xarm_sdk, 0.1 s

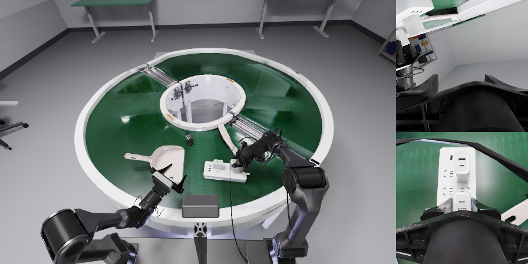R 360 -169 83, 6 59 -81, 99 -14 -2, 28. L 266 98 169, 84 -53 6, 49 82 30, 70. Camera -126 -11 837, 68 2 -73, -1 -100 -3
right.set_servo_cartesian([360.1, -169.5, 82.8, -178.3, -36.1, 81.1])
right.set_gripper_position(281)
left.set_servo_cartesian([265.5, 97.6, 168.8, 78.2, 72.0, 46.7])
left.set_gripper_position(702)

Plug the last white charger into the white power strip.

right.set_servo_cartesian([363.1, -173.3, 79.8, -177.9, -35.5, 80.2])
right.set_gripper_position(0)
left.set_servo_cartesian([265.5, 97.6, 168.8, 78.1, 71.9, 46.5])
left.set_gripper_position(711)
